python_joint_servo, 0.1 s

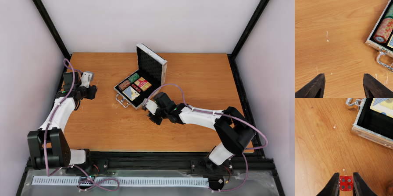R joints 47 91 48 -8 -7 -18, 257 -2 73, 33 54 -77, 90 -42 10, 14. L joints 6 76 52 -23 12 15, 367 306 153, 68 -15 -72, -23 -97 -2, 46. Camera -178 1 952, 52 1 -85, 0 -100 -1
right.servo_j([0.819, 1.586, 0.832, -0.135, -0.131, -0.322])
right.gripper.move(0.014)
left.servo_j([0.111, 1.330, 0.900, -0.406, 0.216, 0.261])
left.gripper.move(0.046)

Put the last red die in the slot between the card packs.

right.servo_j([0.800, 1.707, 0.994, -0.172, -0.023, -0.287])
right.gripper.move(0.000)
